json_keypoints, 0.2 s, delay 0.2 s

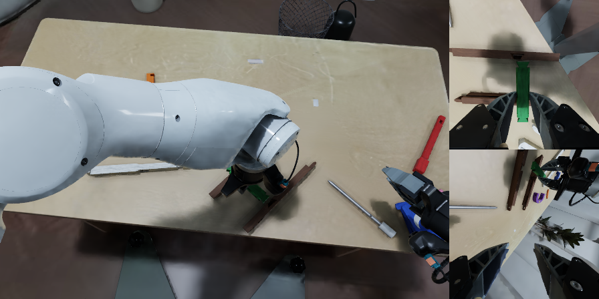R 434 -338 176, 67 57 -48, 7 59 80, 43. L 416 -71 66, 0 1 -100, -83 56 0, 21. Camera 181 -62 745, 41 7 -91, 17 -99 0
{"right": {"points": [353.2, -405.7, 233.2, 431.4, -356.4, 150.4, 436.0, -319.1, 200.9]}, "left": {"points": [415.7, -72.6, 185.7, 399.1, -59.7, 65.8, 433.5, -82.6, 65.7]}}

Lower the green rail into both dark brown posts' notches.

{"right": {"points": [353.1, -405.7, 233.1, 431.3, -356.9, 149.8, 436.0, -318.8, 201.4]}, "left": {"points": [418.6, -86.9, 168.6, 411.0, -80.6, 48.6, 427.2, -92.3, 48.6]}}
